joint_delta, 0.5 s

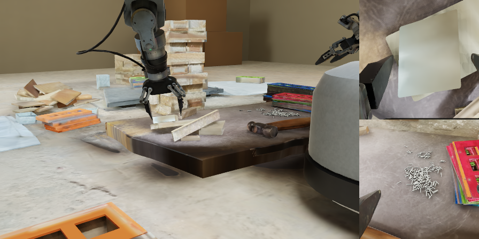R joints -115 72 27 123 11 -15 3, 292 -209 183, 79 12 -60, 16 -99 2, 101. L joints 8 -36 71 -76 -72 27 11, 455 268 47, 21 -31 -93, -58 -80 14, 81. Camera -371 772 260, 81 -54 -23, -55 -83 -1

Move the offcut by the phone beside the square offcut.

L492491520513499487502499
